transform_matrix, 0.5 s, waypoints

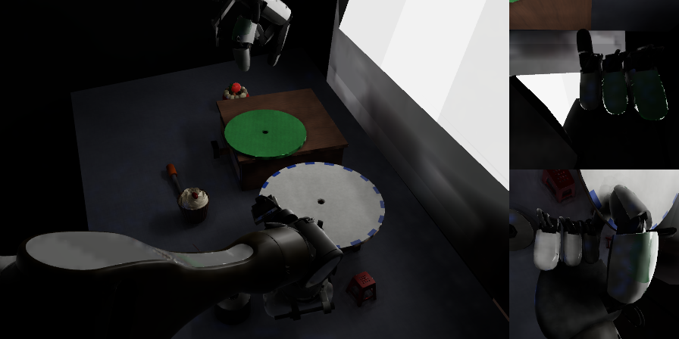R 464 -126 91, 69 71 -17, 19 5 98, 7, tips 30 89 67, 32 57 70, 19 75 5, 35 73 -7, 50 72 -24. L 526 273 178, 12 -62 -77, 86 46 -23, 64, tips 37 -123 67, 38 -35 71, 19 -76 8, 34 -74 -5, 46 -74 -24. Camera 222 -608 667, 25 73 -64, 95 -32 0
right matrix: -0.703 0.186 0.686 0.464 0.704 0.049 0.708 -0.126 0.098 0.981 -0.166 0.091; gripper: 0.007; thumb: 0.030 0.089 0.067; index: 0.032 0.057 0.070; middle: 0.019 0.075 0.005; ring: 0.035 0.073 -0.007; little: 0.050 0.072 -0.024
left matrix: -0.498 0.859 0.122 0.526 0.634 0.456 -0.625 0.273 -0.592 -0.234 -0.771 0.178; gripper: 0.064; thumb: 0.037 -0.123 0.067; index: 0.038 -0.035 0.071; middle: 0.019 -0.076 0.008; ring: 0.034 -0.074 -0.005; little: 0.046 -0.074 -0.024

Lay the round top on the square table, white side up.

right matrix: -0.708 0.189 0.680 0.464 0.698 0.042 0.715 -0.126 0.107 0.981 -0.162 0.078; gripper: 0.000
left matrix: -0.497 0.859 0.123 0.526 0.631 0.455 -0.629 0.272 -0.596 -0.235 -0.768 0.178; gripper: 0.069; thumb: 0.037 -0.122 0.067; index: 0.038 -0.036 0.071
